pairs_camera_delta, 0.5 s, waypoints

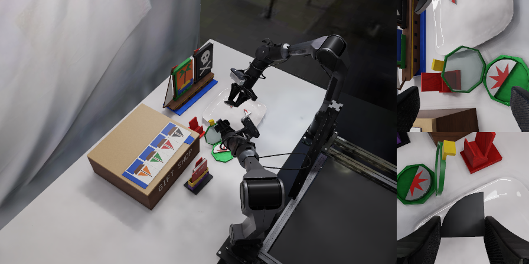R 146 -127 1380, -51 76 39, -43 -63 65, 39. L 109 14 1244, -10 -17 98, 56 81 19, 86. Camera 1158, 0 -61 -79

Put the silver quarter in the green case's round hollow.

R: position x=+5 y=+13 z=-117 rotation rx=-28.3 ry=+14.0 rz=+18.0 grip=-10 | L: position x=+4 y=-23 z=-54 rotation rx=+16.7 ry=-7.8 rz=+32.1 grip=-5
